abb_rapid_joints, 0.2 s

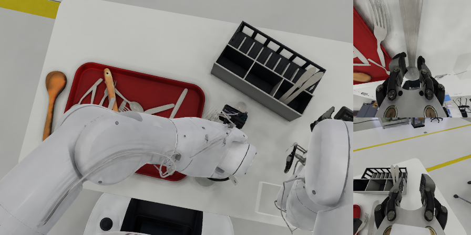R joints 24 -97 -102 -119 111 -18 -78, 443 -359 229, 89 -32 -33, -35 -94 -1, 44. L joints 3 -115 50 -59 -74 40 -19, 309 -113 44, 6 -2 -100, -27 -96 0, 27. Camera 227 -11 998, 16 4 -99, 22 -98 0
T_ROB_R: MoveAbsJ [23.8,-96.7,-102.0,-119.3,110.7,-17.5,-77.9], vmax, fine, tool0;
T_ROB_R: g_MoveTo 44.1;
T_ROB_L: MoveAbsJ [2.9,-115.4,49.7,-58.6,-74.3,39.6,-19.1], vmax, fine, tool0;
T_ROB_L: g_MoveTo 27.1;

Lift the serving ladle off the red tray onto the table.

T_ROB_R: g_MoveTo 44.8;
T_ROB_L: MoveAbsJ [7.6,-117.6,51.8,-52.8,-71.7,38.5,-20.5], vmax, fine, tool0;
T_ROB_L: g_MoveTo 0.0;
